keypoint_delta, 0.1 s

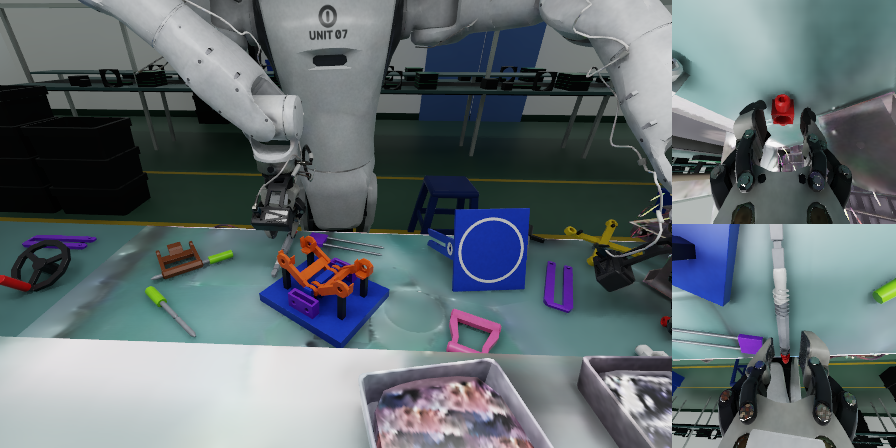R -112 357 596, 1 100 0, -99 1 11, 34. L 545 372 356, 22 97 -12, 50 0 87, 44. Camera 394, 0 49 87, 100 0 0

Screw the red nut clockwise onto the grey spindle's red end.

R504509500496501500505500499 L500503500495501491505500509
